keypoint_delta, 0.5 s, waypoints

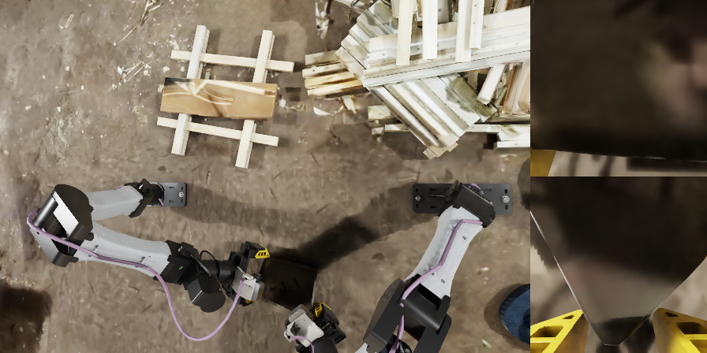R -140 858 -289, -41 77 50, 77 -1 64, 42. L -270 861 -202, 65 75 -15, -24 2 -97, 93. Camera 883, -29 96 6, 96 29 0

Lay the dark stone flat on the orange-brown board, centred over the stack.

R492494507505491515478494492 L508484494517479498512489477
